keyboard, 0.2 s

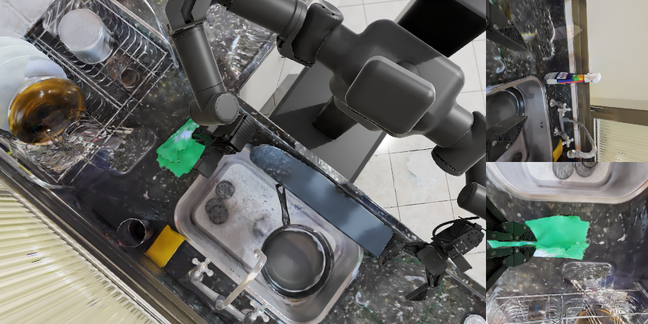R -141 1056 218, -52 85 14, -68 -50 54, 9. L 393 980 -210, -77 25 -59, -61 0 80, 108. Camera 1141, 0 99 13, 100 0 0

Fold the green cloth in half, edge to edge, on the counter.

R> d10 f14 s8 i4 q1 j2 x9
